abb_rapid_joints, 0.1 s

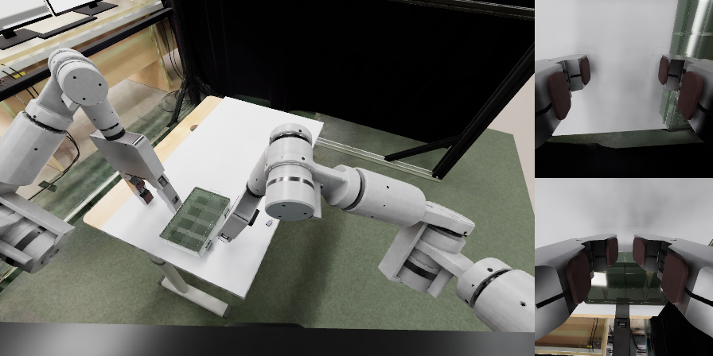R joints 153 -106 20 86 50 -93 20, 421 116 39, 15 34 -93, -92 39 0, 31. L joints -132 -78 125 -98 -45 121 -28, 512 336 27, -4 -10 -99, -38 -92 10, 102. Torso joints 183. Base. Head 0 50. Camera 60 -1 717, 64 0 -77, 2 -100 1
T_ROB_R: MoveAbsJ [152.6,-106.3,19.9,86.1,50.1,-93.1,20.3], vmax, fine, tool0;
T_ROB_R: g_MoveTo 31.1;
T_ROB_L: MoveAbsJ [-131.7,-77.8,125.1,-98.1,-44.7,120.9,-27.7], vmax, fine, tool0;
T_ROB_L: g_MoveTo 102.0;
Set_torso [183.0];
Set_base [0.0,0.0,0.0];
Set_head [0.0,49.9];

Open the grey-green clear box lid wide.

T_ROB_R: MoveAbsJ [153.2,-107.2,19.9,84.5,50.3,-92.5,19.8], vmax, fine, tool0;
T_ROB_R: g_MoveTo 30.0;
Set_head [0.0,49.8];
